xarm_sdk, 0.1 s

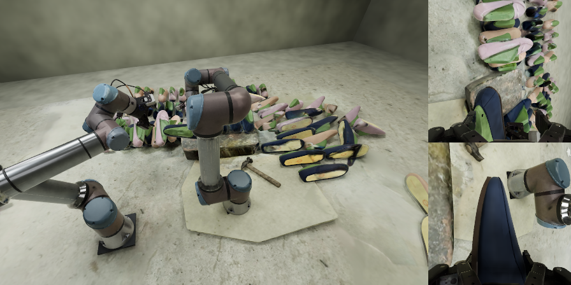R 362 -159 185, -61 12 -79, -76 20 62, 68. L 372 41 307, 47 -45 -76, 74 -26 62, 88. Camera -480 -52 890, 70 -19 -69, -26 -97 0
right.set_servo_cartesian([361.9, -158.6, 184.8, 141.9, -1.7, -103.0])
right.set_gripper_position(656)
left.set_servo_cartesian([371.7, 40.5, 306.6, 140.9, 11.9, 61.0])
left.set_gripper_position(850)

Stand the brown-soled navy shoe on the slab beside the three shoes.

right.set_servo_cartesian([412.3, -81.9, 198.1, 128.9, -1.8, -106.6])
right.set_gripper_position(278)
left.set_servo_cartesian([371.7, 40.6, 306.6, 140.9, 11.9, 61.0])
